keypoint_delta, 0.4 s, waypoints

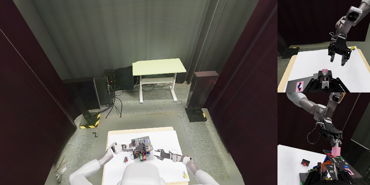R 113 1163 393, -98 -7 19, 20 -37 91, 30. L 36 1121 427, 94 32 12, 9 12 -99, 13. Camera 1386, -2 71 71, 100 3 0

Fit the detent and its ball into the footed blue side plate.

R500501499500497505499501497 L499505492494502465508496435
